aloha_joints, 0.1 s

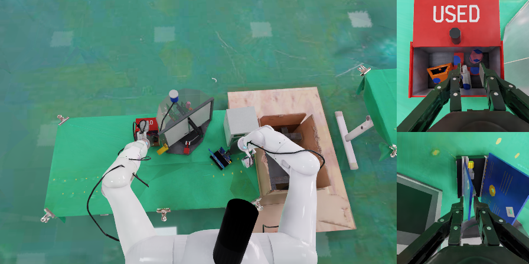R joints 99 -69 -95 55 -89 -58 -95, 483 -104 108, 13 24 -96, -60 79 11, 17. L joints -89 61 108 -39 -85 -24 66, 605 335 59, 50 1 -86, 5 -100 1, 30. Camera 53 59 1468, 38 0 -93, -2 -100 -1
[-1.552, 1.058, 1.878, -0.688, -1.479, -0.410, 1.146, 0.32, 1.733, -1.202, -1.667, 0.958, -1.547, -1.010, -1.650, 0.18]

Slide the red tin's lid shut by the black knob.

[-1.625, 0.992, 1.949, -0.860, -1.321, -0.428, 0.936, 0.32, 1.792, -1.149, -1.669, 1.053, -1.548, -1.054, -1.600, 0.18]
